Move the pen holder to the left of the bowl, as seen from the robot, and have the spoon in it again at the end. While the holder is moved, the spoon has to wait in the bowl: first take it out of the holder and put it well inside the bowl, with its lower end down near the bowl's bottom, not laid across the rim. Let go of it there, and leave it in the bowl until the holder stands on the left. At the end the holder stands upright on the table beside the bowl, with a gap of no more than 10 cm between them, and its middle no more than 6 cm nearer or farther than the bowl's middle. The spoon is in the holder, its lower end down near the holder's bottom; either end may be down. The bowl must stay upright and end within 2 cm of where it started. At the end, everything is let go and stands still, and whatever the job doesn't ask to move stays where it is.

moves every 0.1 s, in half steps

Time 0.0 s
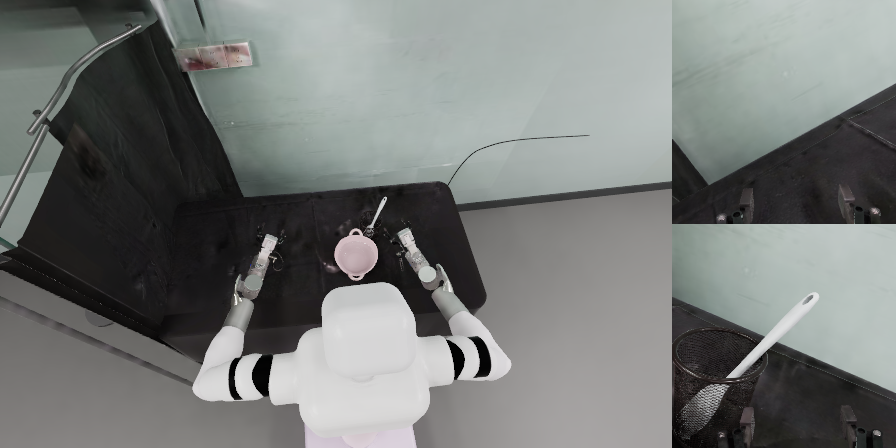C557 R547795436464513592587469538070e600765304 L430791431516512598592534481070e407763290

R500494500494498508472 L526494502491504499463
R500488500489496515472 L551488505484506498463
R504482501488496516481 L570476509482508497475
R504484501485496517500 L575476510481510496493
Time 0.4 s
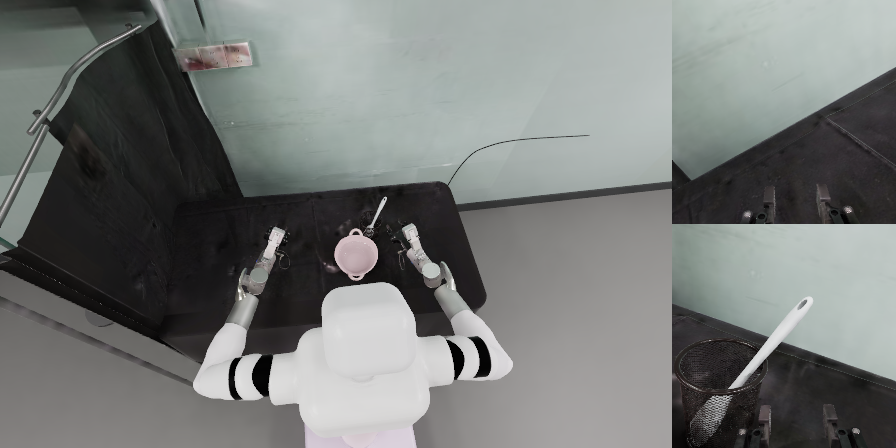C557 R547793436460517590589482543043e601764304 L439790432520524595592530473034e408763292

R504484501485496517500 L573474508484510495500
R506482502488496516500 L570474509484510498500
R506480502487496518500 L573478508482510497500
R503480502487494518500 L576474511481510496500
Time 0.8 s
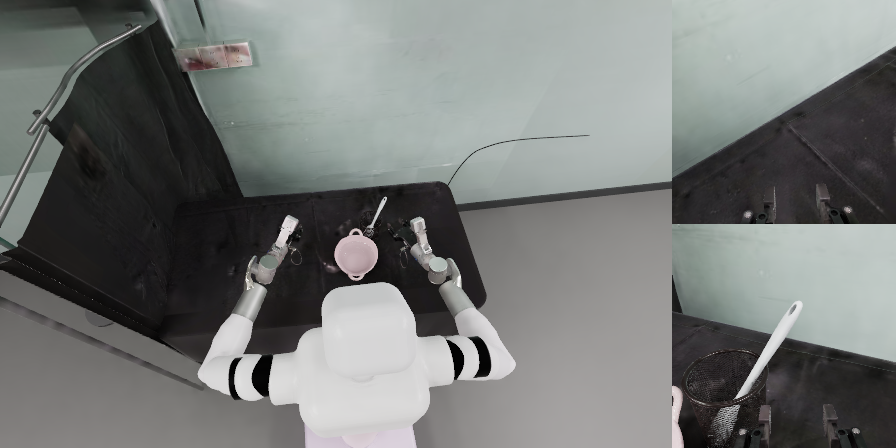C557 R547790436454521587588499547043e603763304 L453787433526537589590524464034e410763299

R503476502487494518500 L577474509481510496500
R505478504487496518500 L576470511481510496500
R505478504487496518500 L576472511481510496500
R505480504486496519500 L578472512481510496500
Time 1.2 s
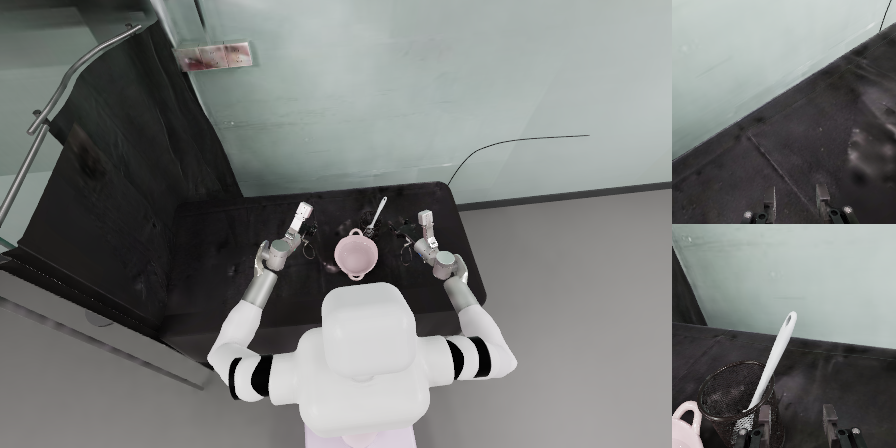C557 R547787436448523582585516549043e604762306 L468783434533550580588515455034e415762309

R506478505486496519500 L576474511481510496500
R506480505488496516500 L572474510482508497500
R505486504493498510500 L546482508490506497500
R505488504493498510500 L540486507492506497500
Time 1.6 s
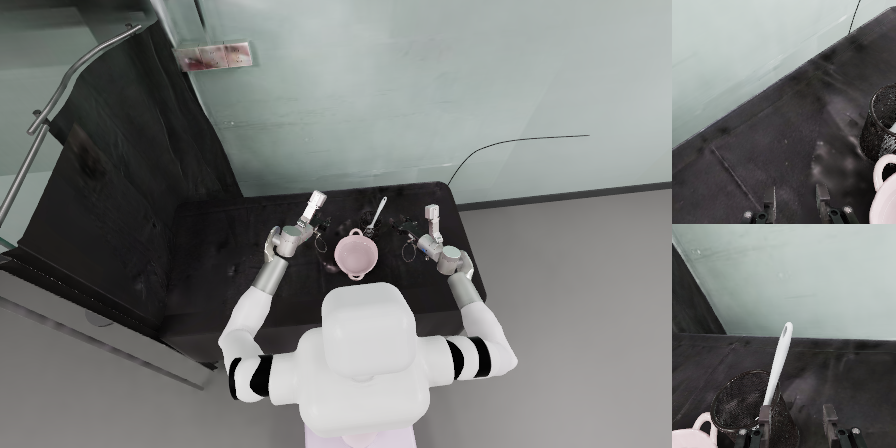C557 R547784436443524579582529550043e604761307 L479780436538557573586508449034e421760319

R502486501491496513500 L536492504488504499500
R505484504491496513500 L542486503490504497500
R506488502493498510500 L534486505493504500500
R506490502494498508500 L525492503493504500500
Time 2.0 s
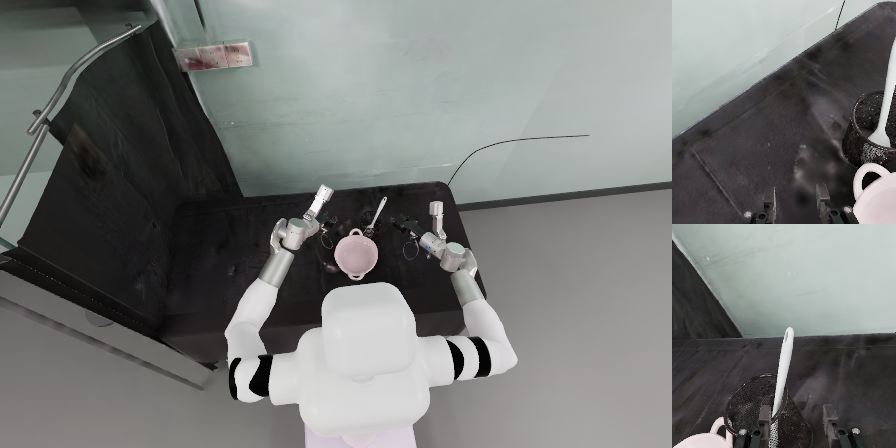C557 R547782436439524576578539550043e604761308 L486778436540562567584503447034e424758324

R503494502 L516494502
R505492504496500505500 L513496502
R503490502494498508500 L514498501496502499500e495486514
R503488502493498510500 L516496502e494482518
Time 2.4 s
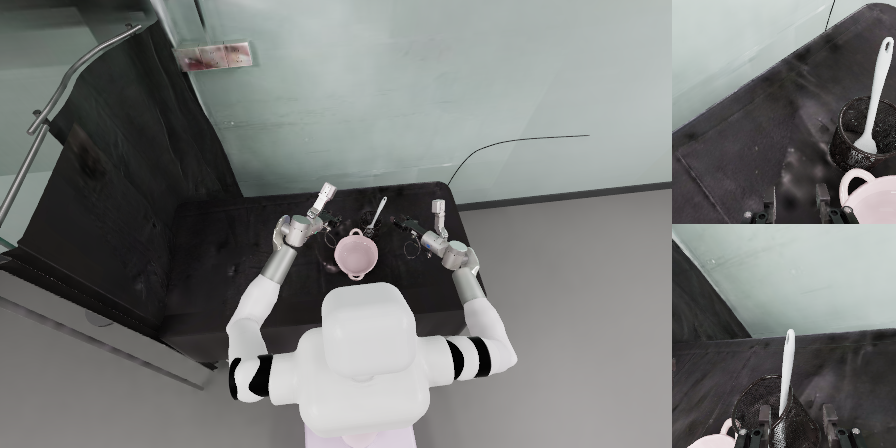C557 R547781436437524574575544549043e604761309 L489778436542563565584500445034e425757326

R505488504493498510500 L508494506496502502500
R503490502495498506500 L509498501
R503490502495500506500 L506498502
R503490502494498508500
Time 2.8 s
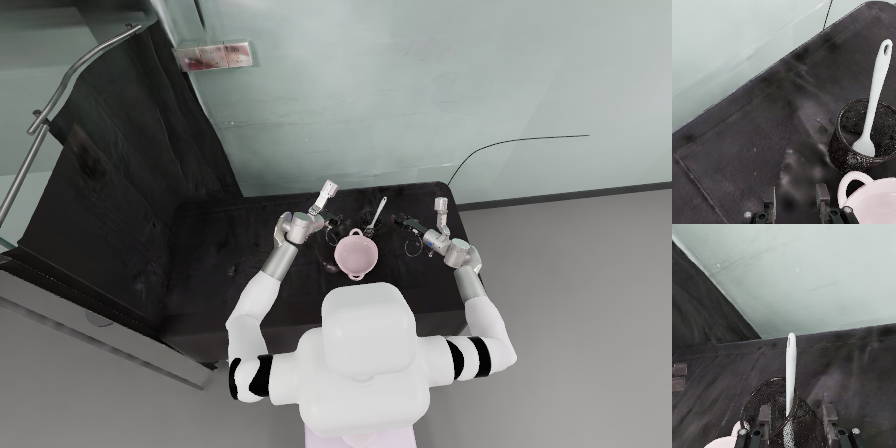C557 R548779436435524572571551548043e604760310 L490777437542565564583500445034e425755328

R503492502
R502496504
hold
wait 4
R485502517
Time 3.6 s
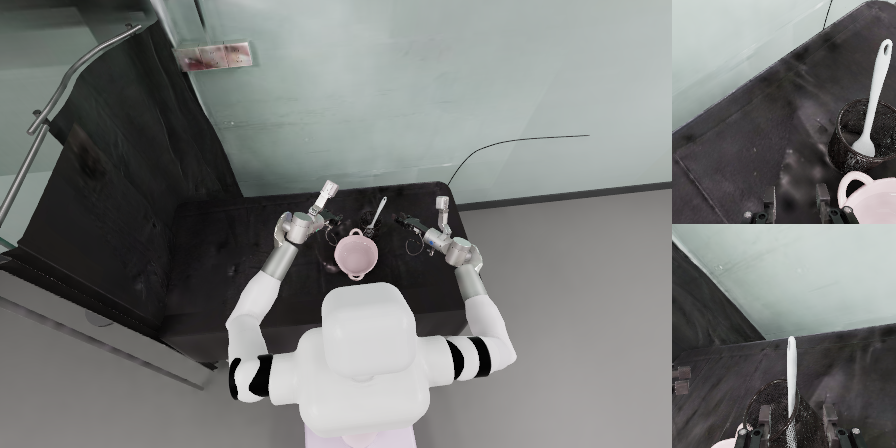C557 R548779437434524571571552548043e603760312 L490777437542565564583500445034e425755328

R471506533
R455508544499502502500
R457508545
R463504537
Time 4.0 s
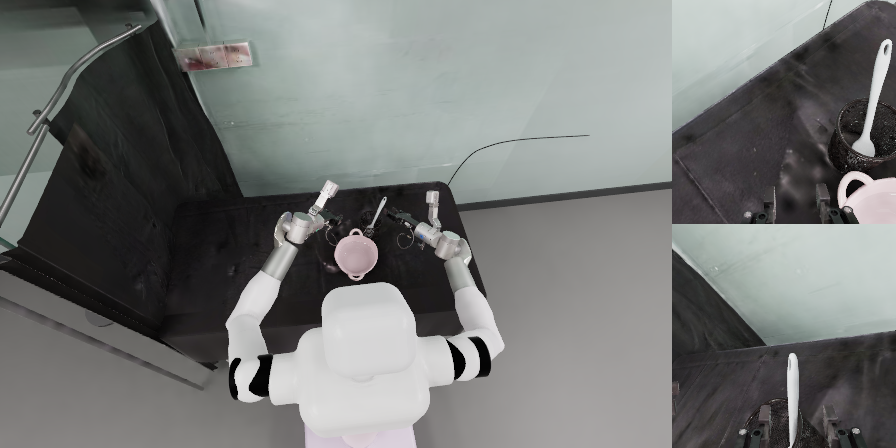C557 R541781444435524572571553547043e598762319 L490777437542565564583500445034e425755328

R472504532
R476504527
R478504521
R481502519
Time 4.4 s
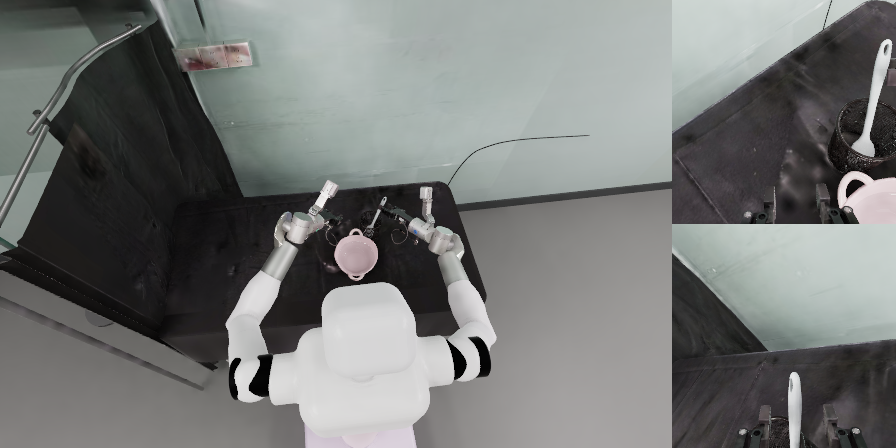C557 R536782449435524572571553546043e594761324 L490777437542565564583500445034e425755328

R485504514
R487502511
R489502509
R487502511
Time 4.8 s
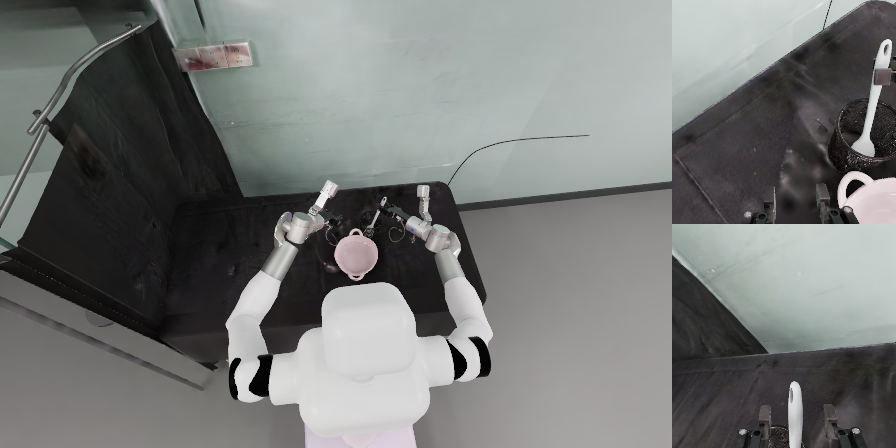C557 R534782452435524572571553546043e592761326 L490777437542565564583500445034e425755328

R487502511
R489502509
R492500504
R494500501
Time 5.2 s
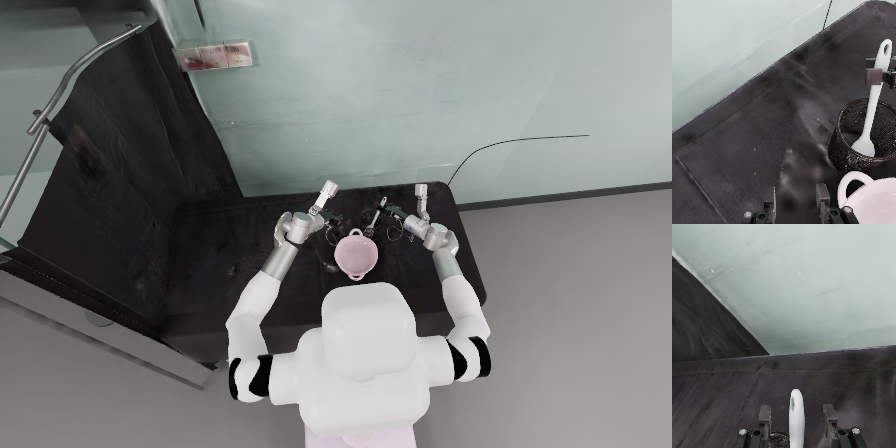C557 R533783453435524572571553546043e590761328 L490777437542565564583500445034e425755328

hold
hold
R497500500499500502460
R497500500499500502460
R500500500500500500469
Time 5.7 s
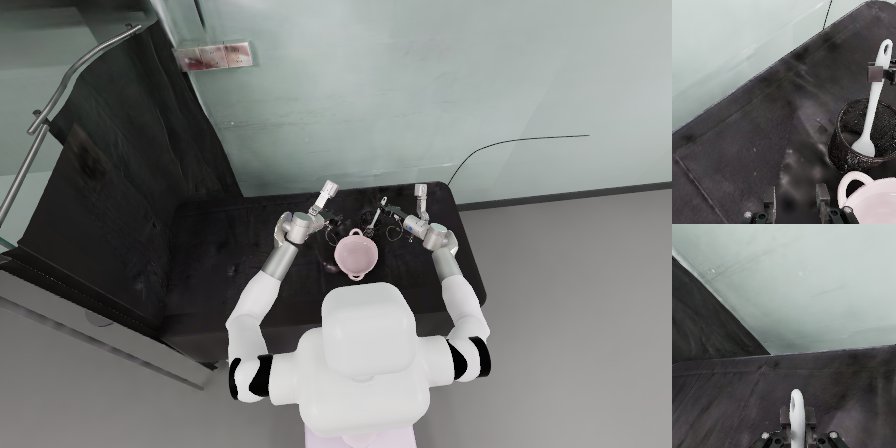C557 R533783453435524572571554546011e590761328 L490777437542565564583500445034e425755328

R500500500500500500489
R500500500500500500490
R500500500500500500490
R505478504
R510456507499502502490
R523422516500506507490
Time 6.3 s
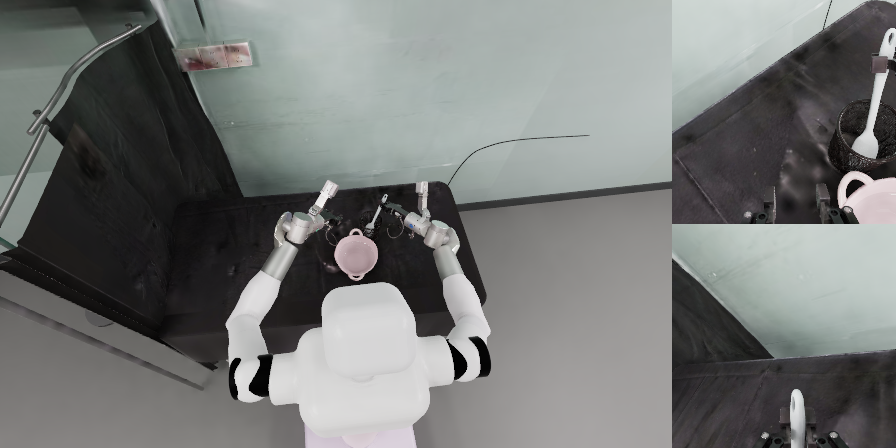C557 R534778454435524572570555545011e591760328 L490777437542565564583500445034e425755328

R529404518497506510490
R535396520497508510490
R536394521499510512490
R525418516499508509490
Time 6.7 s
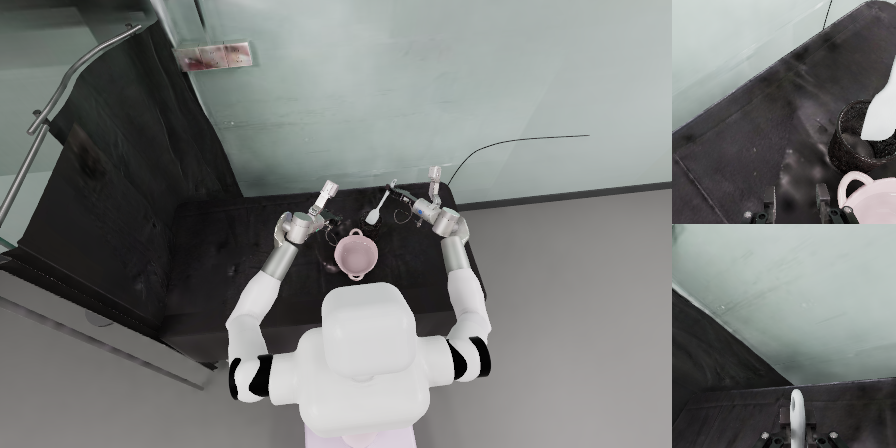C557 R540759457438522575568562539011e592759331 L490777437542565564583500445034e425755328

R517440510500504507490
R506470505
R503488502
hold
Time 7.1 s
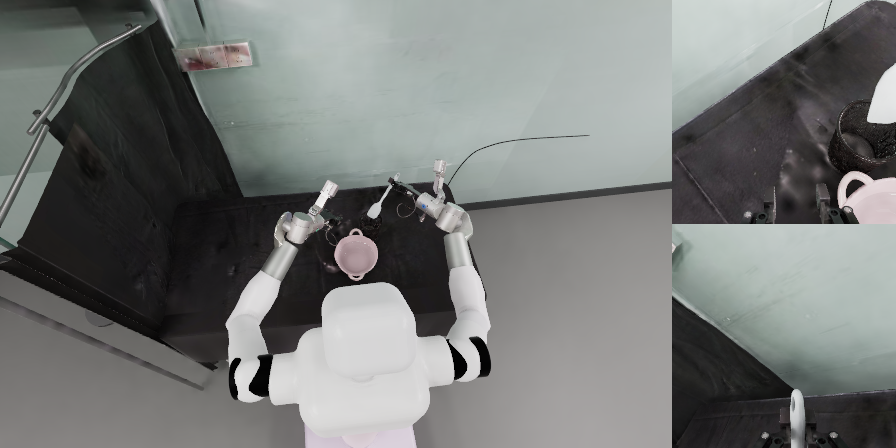C557 R541753458438520576567563539011e591758331 L490777437542565564583500445034e425755328

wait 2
R500502480498506506490
R498504462495510514490
R493518441493512520490
R495526432493514520490
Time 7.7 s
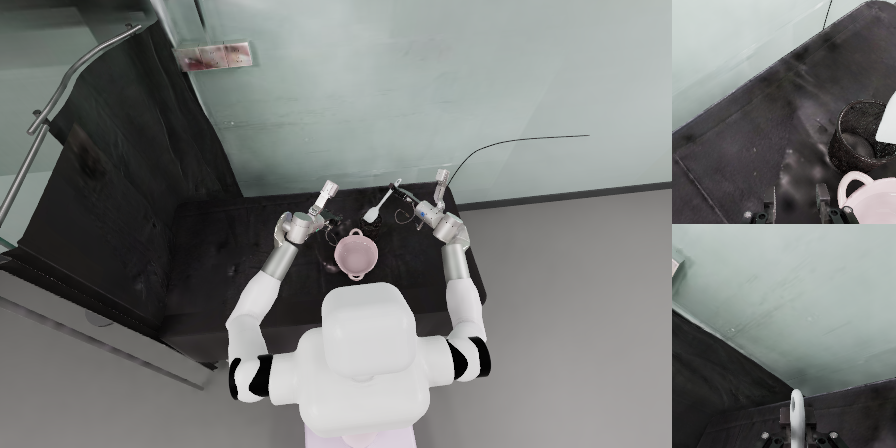C557 R541754450442516580563571532011e589764323 L490777437542565564583500445034e425755328

R496524448495510514490
R494530451493510513490
R493536445494512515490 Le485490504
R488542442494510515490 Le484488505
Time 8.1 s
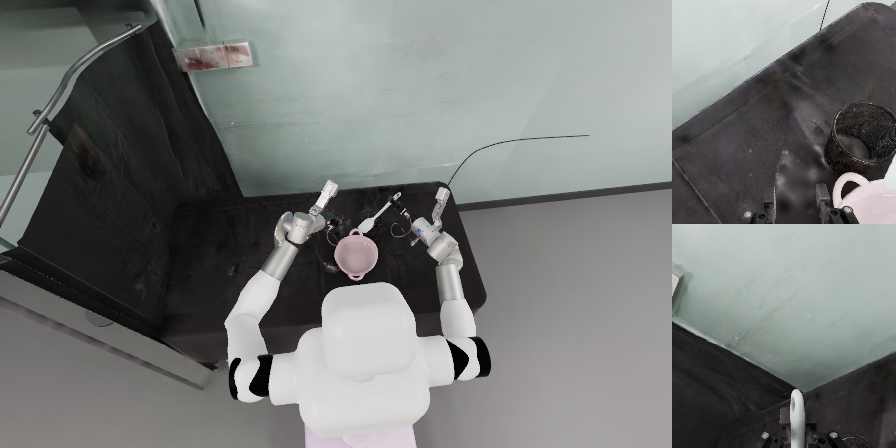C557 R540759440447514584558578524011e584771309 L491777437543565563583500444034e424754329

R490548446493510513490 L493500503
R490550446495510514490
R490552446493508513490
R490558453495506511490
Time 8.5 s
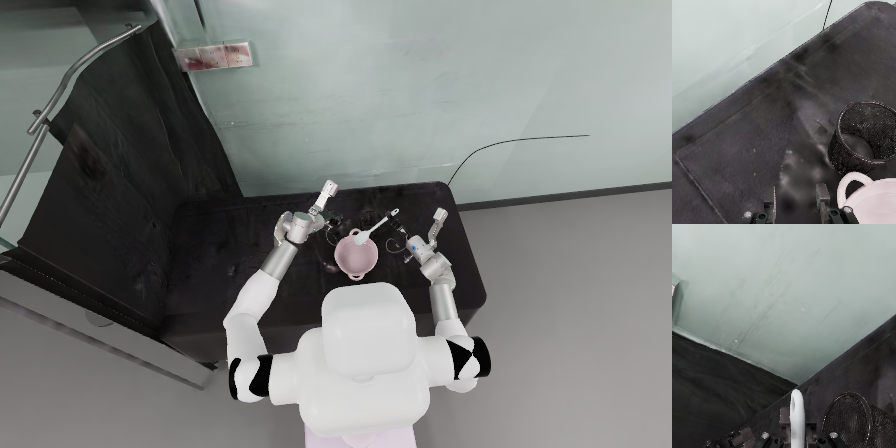C557 R538768430451511587552584518011e580775296 L491777437542565564583500445034e424754329

R491562459496506509490
R490560466495506506490 Le485488504
R490564476496504505490 L523500502495500504500e506484519
R493568483 L541504505491500509500
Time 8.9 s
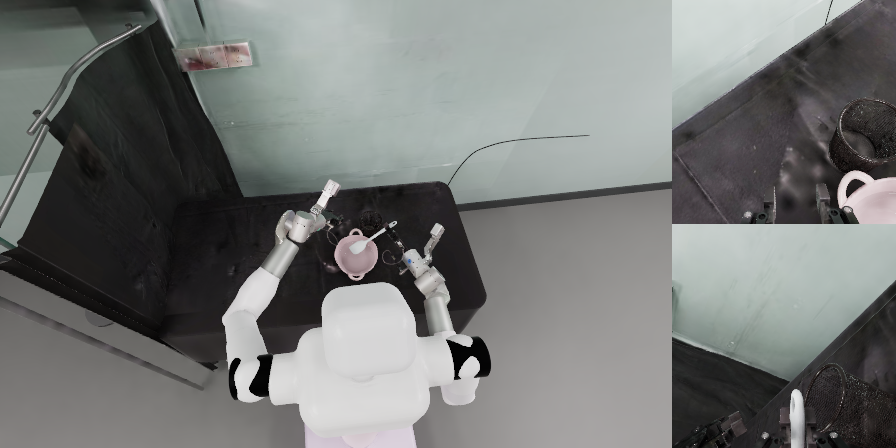C557 R537779425454510588548586515011e577775288 L492778437540567562584501445034e424752331

R493564485 L553500502492502504500
R495548489 L549500501492502504500
R496536492 L545502503492500504500
R497532493 L546500501492500504500
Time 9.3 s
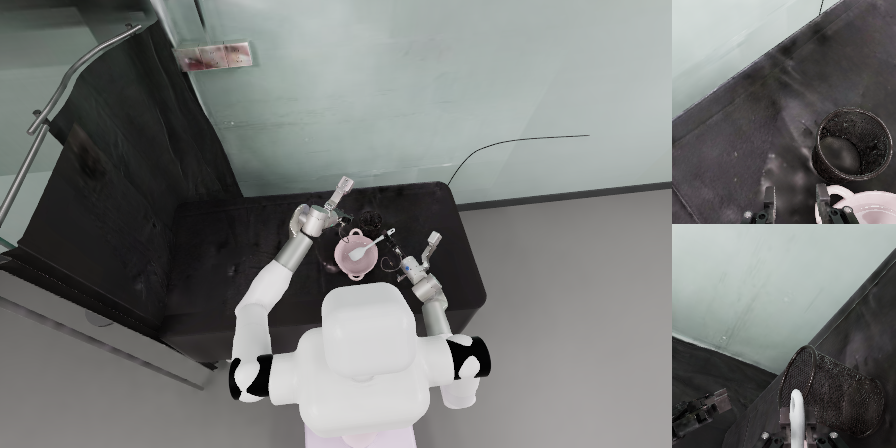C557 R536788423454511588548586515011e577775286 L501778438538572558583501445034e432750336

R497528493 L537500500493500503500e517474527
R496524495499500502490 L532500501494500501500e505472524
R496516495 L514500505
R496514495 L513500502498500503500
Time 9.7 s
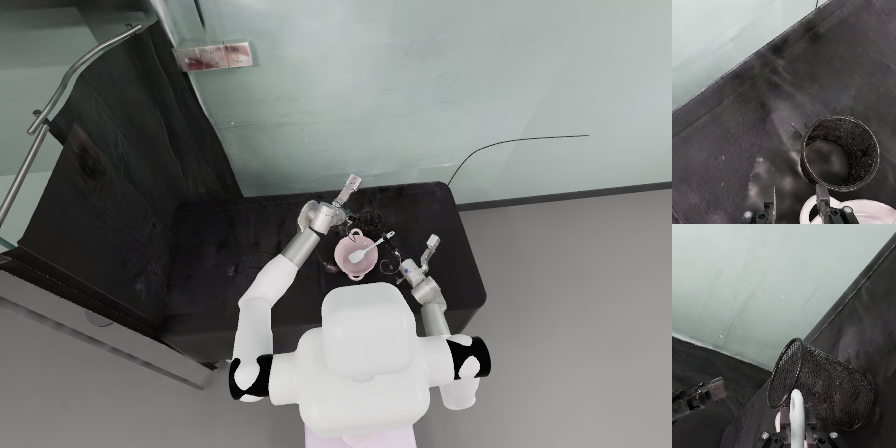C557 R536791423454511588548587514011e577775286 L506778438537574556584500445034e435746340

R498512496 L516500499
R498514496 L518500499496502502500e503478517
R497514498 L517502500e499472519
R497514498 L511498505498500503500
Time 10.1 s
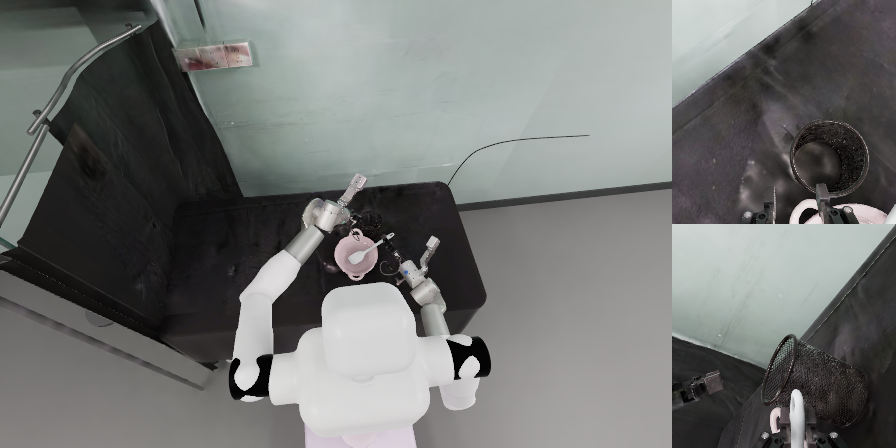C557 R536794422454511588548587514011e577775286 L509778438536576554583500444034e436743342

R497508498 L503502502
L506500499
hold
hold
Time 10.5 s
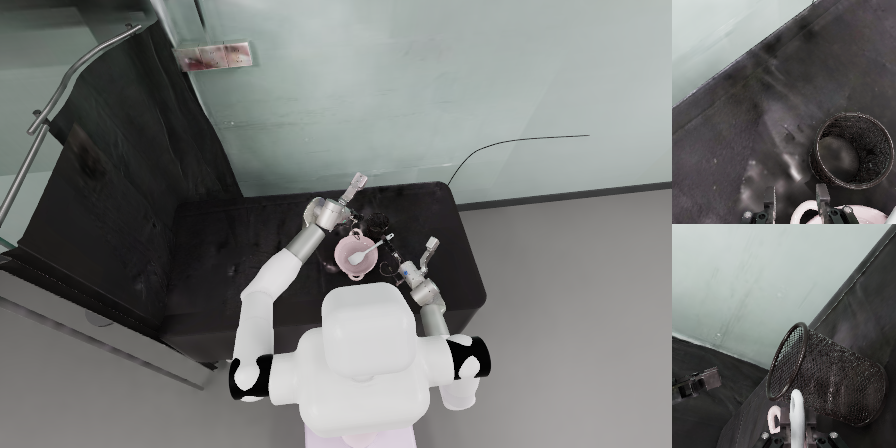C557 R536794422454511588548587514011e577775286 L510778438535577554583501445034e437742343

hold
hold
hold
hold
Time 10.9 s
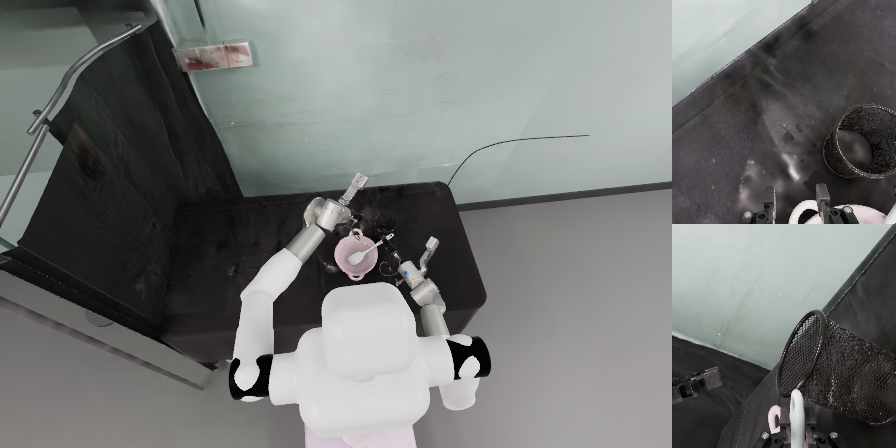C557 R536794422454511588548587514011e577775286 L510779438535577553583500444034e437742343

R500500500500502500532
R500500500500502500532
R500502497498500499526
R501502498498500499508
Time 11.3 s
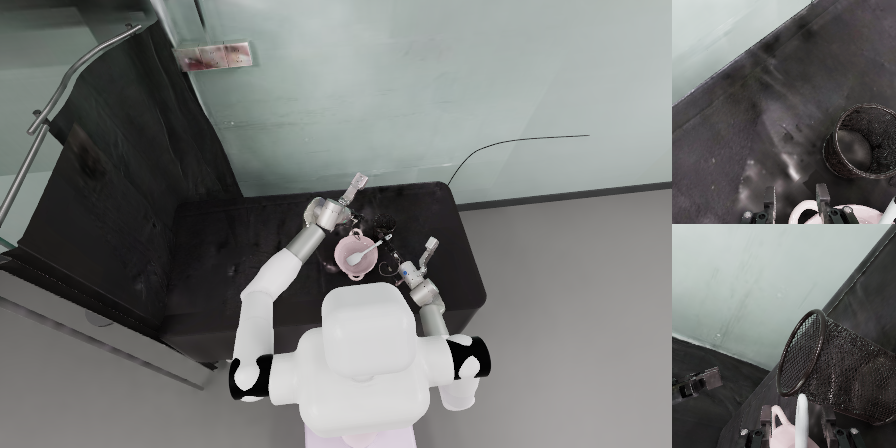C557 R535794422454511588548587514041e576775286 L510779438535577553583500444034e437742343

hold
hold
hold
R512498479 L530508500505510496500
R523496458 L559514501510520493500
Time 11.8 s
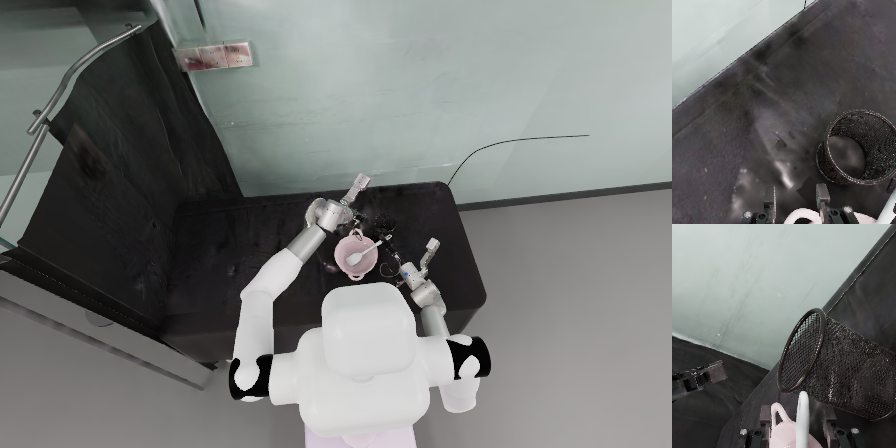C557 R537794419455511588548587514041e577775283 L515779438540574554580499440034e437742344

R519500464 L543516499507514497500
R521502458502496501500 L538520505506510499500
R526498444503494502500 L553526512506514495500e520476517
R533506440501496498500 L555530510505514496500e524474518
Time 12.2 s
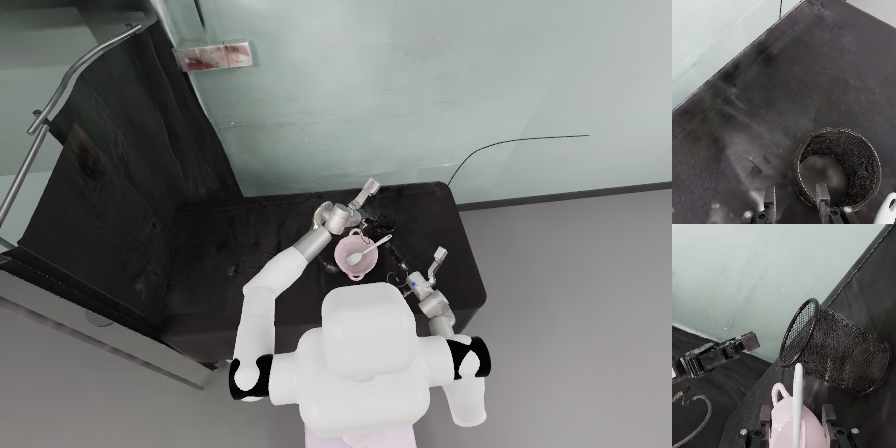C557 R541794410452510587547587516041e581772275 L525784439548570553574500433034e440739346

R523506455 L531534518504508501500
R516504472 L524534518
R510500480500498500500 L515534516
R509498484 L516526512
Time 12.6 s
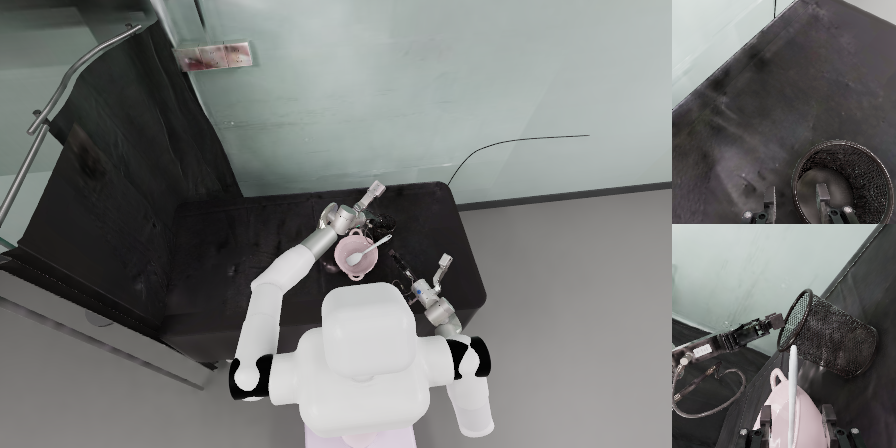C557 R544794404451510587548586517041e584770270 L529790443549569553573501431034e446737347

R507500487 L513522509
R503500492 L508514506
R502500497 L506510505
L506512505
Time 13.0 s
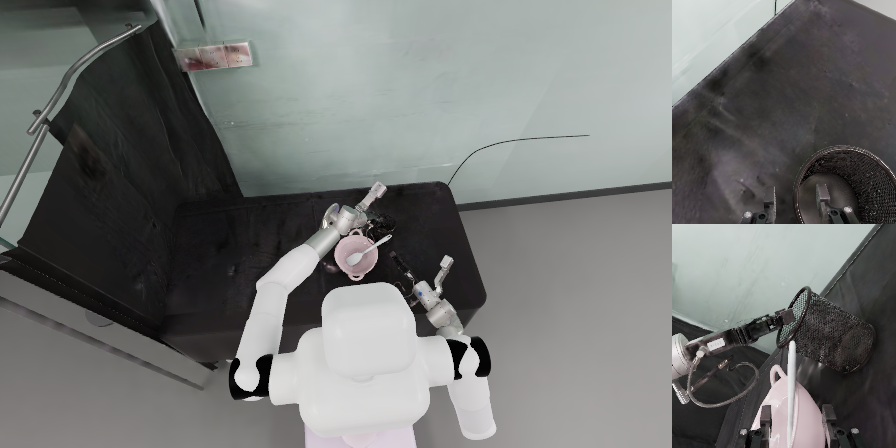C557 R545794403451510587548586517041e584769269 L530793445549570553573501431034e450736348

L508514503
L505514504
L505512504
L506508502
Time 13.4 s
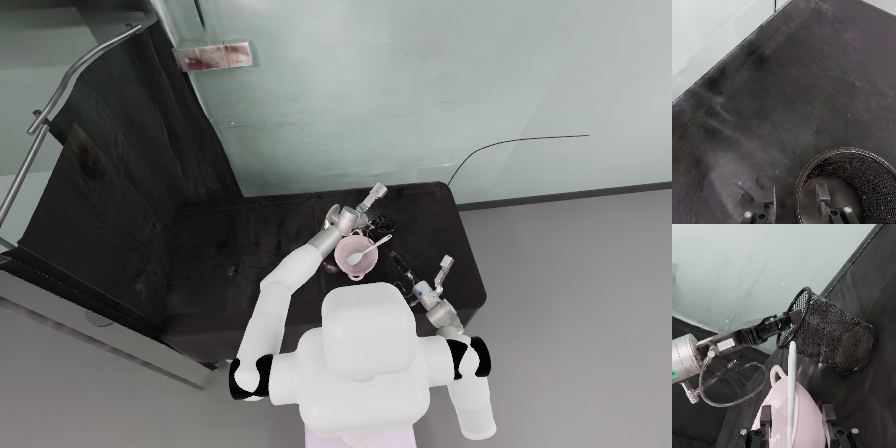C557 R545794403451510587548586517041e584769269 L531796445549570553573501431034e453736348

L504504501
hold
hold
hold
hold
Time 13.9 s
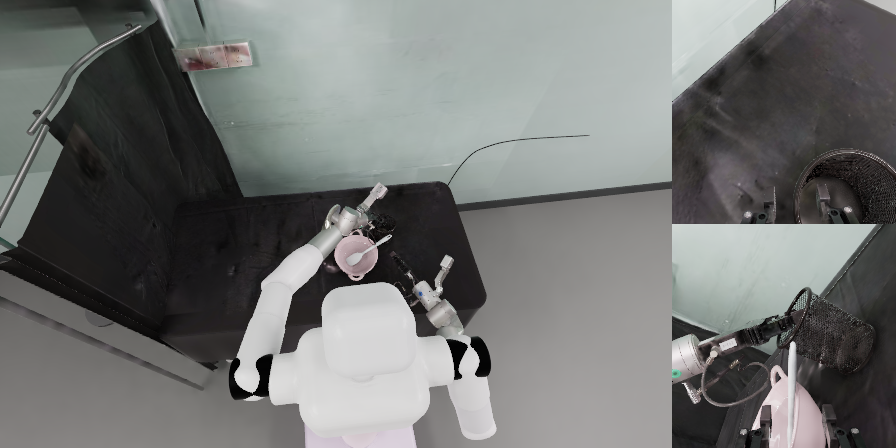C557 R545794403451510587547586517041e584769269 L531796446549570553573501431034e453735348

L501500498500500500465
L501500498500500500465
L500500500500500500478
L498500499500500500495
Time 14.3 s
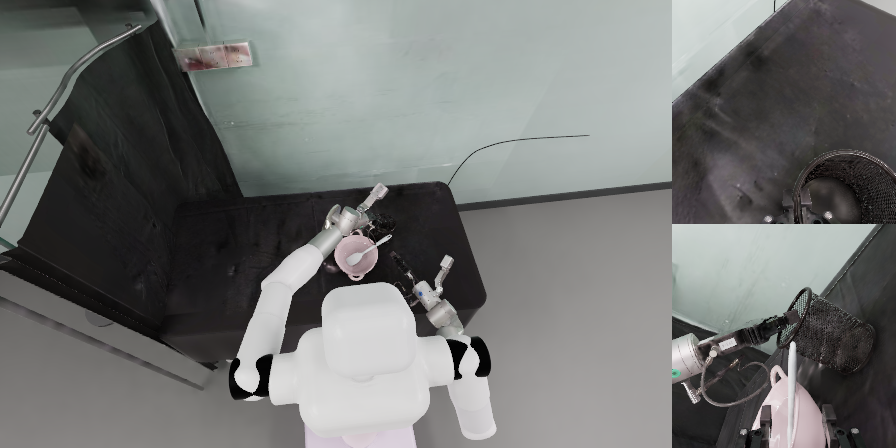C557 R545794403451510587547586517041e584769269 L532796445549569553573501431005e453735348

L498500499500500500495
L500502500500500500495
L500476500
L500450500
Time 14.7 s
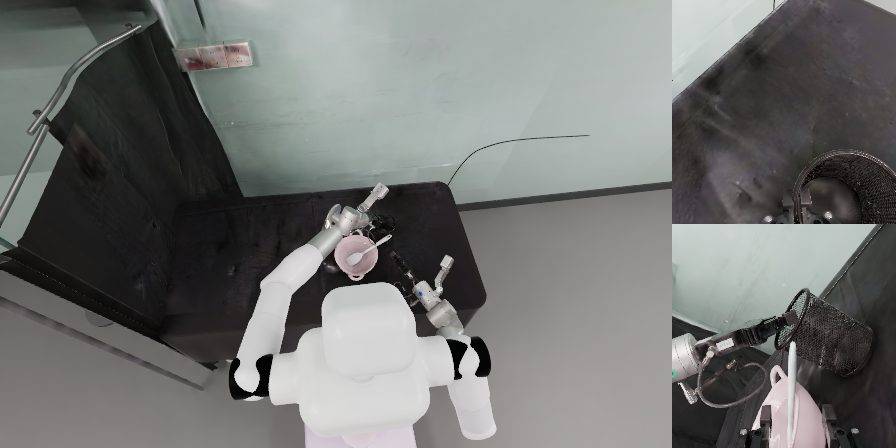C557 R545794403451510587547586517041e584769269 L532794445549570552573501431005e452735348

L500438503
L499446504
L500470503
L500486503
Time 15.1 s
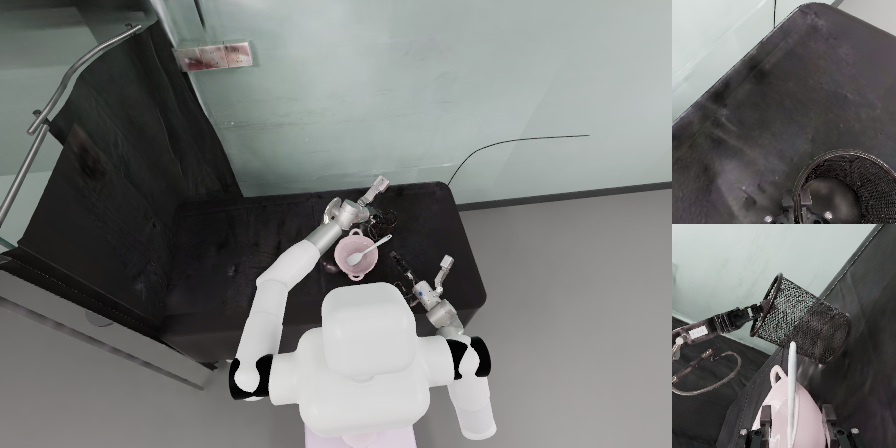C557 R545794403451510587547586517041e584769269 L532786445549570552572501431005e450733349

L499496502
L500496503
L500496503
L502496501
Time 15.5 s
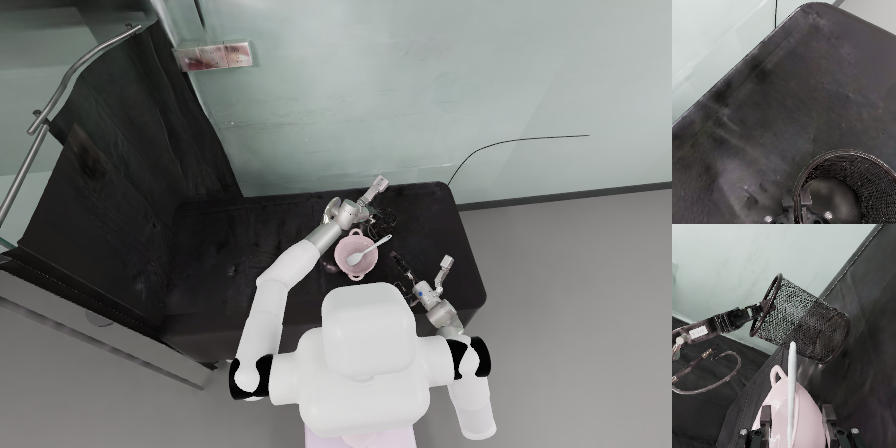C557 R545794403451510587547586517041e584769269 L531786445549570553573501431005e450733349

L503496500
hold
hold
hold
L485490521
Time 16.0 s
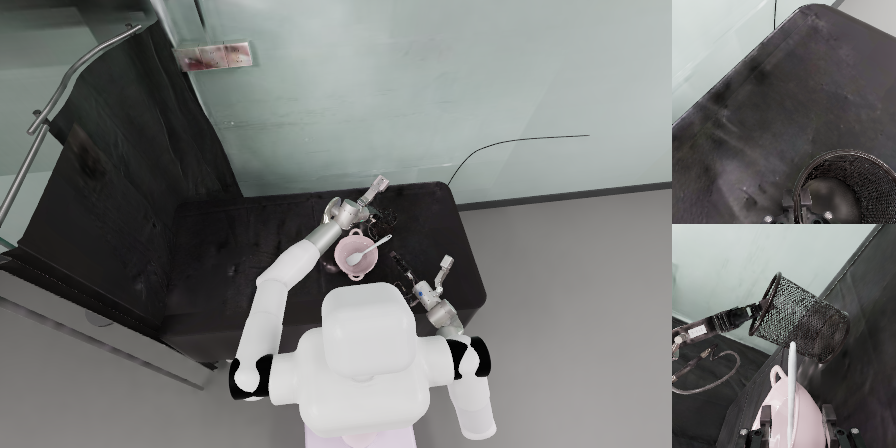C557 R545794403451510587547586517041e584769269 L531785446549570552572500431005e450732349

L469480542
L450476555
L445478552
L447482543
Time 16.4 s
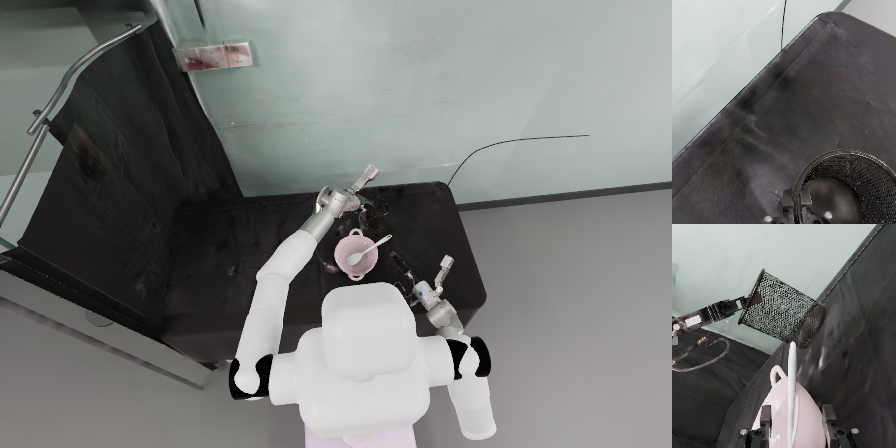C557 R545794403451510587547586517041e584769269 L523781455550569552572500431005e451726352

L442486532
L434492523
L424496524
L421500517
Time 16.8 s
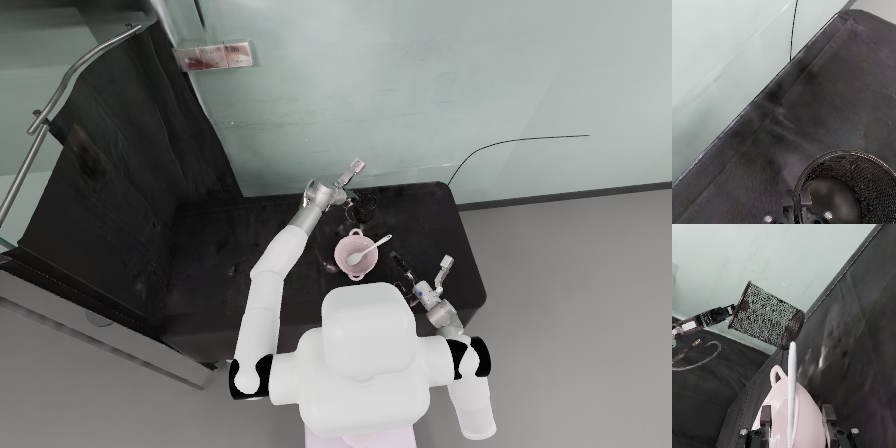C557 R545794403451510587547586517041e584769269 L511779459550569552572500431005e447723353

L421500510
L418504504
L447504501
L450506491
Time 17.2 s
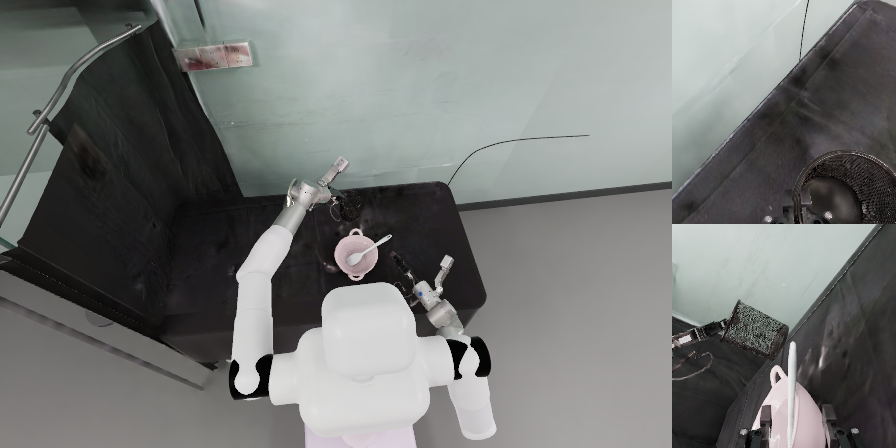C557 R545794403451510587547586517042e584769269 L498778460550569553572501431005e437724352

L442506481
L420508481
L426506473
L431504465
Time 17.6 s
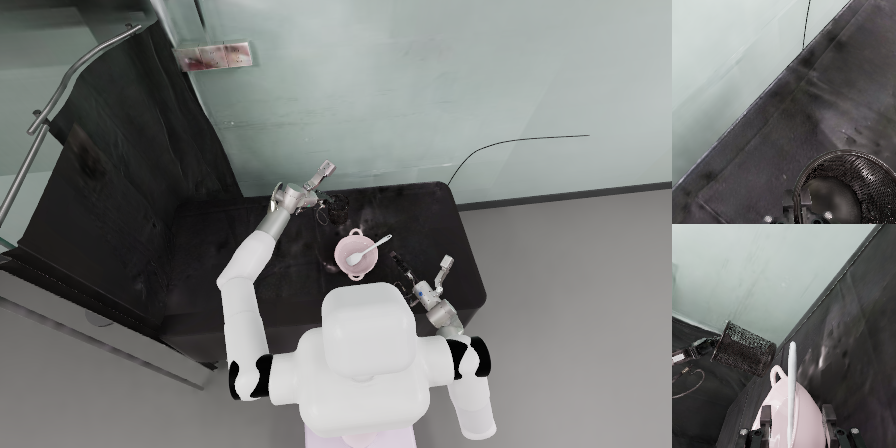C557 R545794403451510587547586517042e584769269 L485778456549569553572501431005e424726348

L429506461
L454506474
L459506468
L457502454
